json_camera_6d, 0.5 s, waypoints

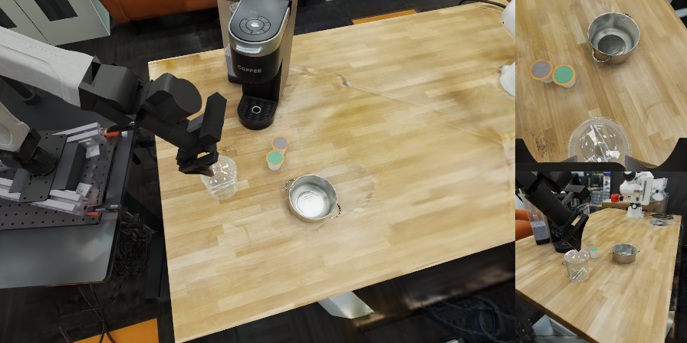R -109 -20 595, 62 39 68, -7 89 -45, 54. Camera 664, -1 -45 -89
{"arm": {"position": [-0.109, -0.020, 0.595], "rotation": [0.777, -0.234, -0.584, -0.070, 0.890, -0.451], "gripper": 0.054}}

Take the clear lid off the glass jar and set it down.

{"arm": {"position": [-0.099, -0.013, 0.613], "rotation": [0.760, -0.247, -0.600, -0.064, 0.892, -0.448], "gripper": 0.056}}
